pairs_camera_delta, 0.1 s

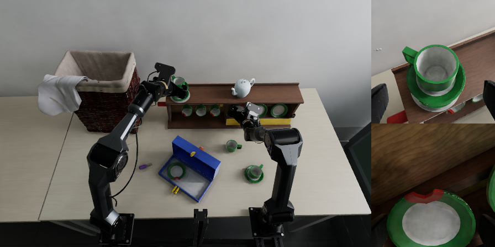R 278 -62 1130, -2 -50 87, 88 40 25, 90. L -49 -159 947, 33 -25 91, 92 31 -25, 97. Camera 998, -3 -55 -83

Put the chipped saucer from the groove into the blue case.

R: position x=-2 y=+1 z=+0 rotation rx=+0.1 ry=+0.0 rz=+0.0 grip=-9 | L: position x=+0 y=+0 z=+0 grip=+1
